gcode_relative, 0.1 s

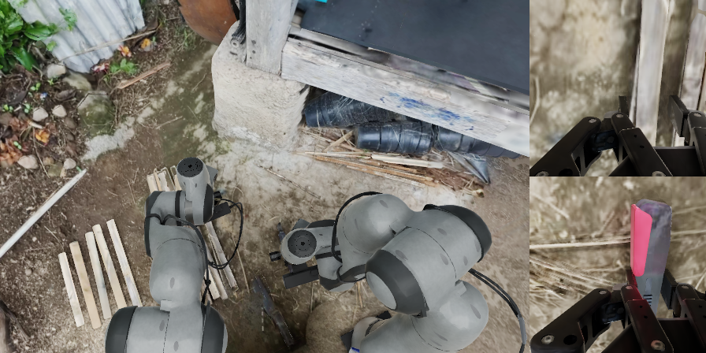R 356 -202 22, 15 -2 -99, 18 98 0, 27. L 616 -9 25, -1 5 -100, 3 100 5, 41. Camera 144 -8 1271, 36 -18 -91, -45 -89 0

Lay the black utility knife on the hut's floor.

T1 G91 G1 X0.0 Y0.0 Z0.0 A0.0 B0.0 C0.0 S0.1
T2 G91 G1 X-0.1 Y-0.4 Z-2.0 A0.0 B0.0 C0.0 S40.7
